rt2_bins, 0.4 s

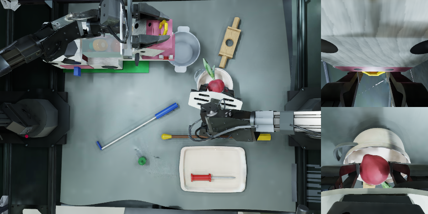R 100 -135 58, 45 -16 -88, 21 98 -7, 46. L 224 22 269, -1 -100 -9, 100 -1 -1, 39. Camera 9 3 859, 3 5 -100, 0 -100 -5

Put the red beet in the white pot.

0 128 130 123 128 128 128 86 128 128 128 128 128 128 118
